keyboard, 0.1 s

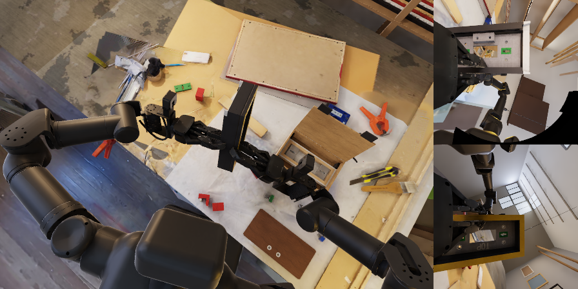R 68 688 201, -86 -24 46, 36 36 86, 22. L 27 687 216, 93 -8 -35, -36 -36 -86, 18. Camera 957, 1 96 29, 100 -1 0

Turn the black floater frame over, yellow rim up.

R> x22 L> f1 z18
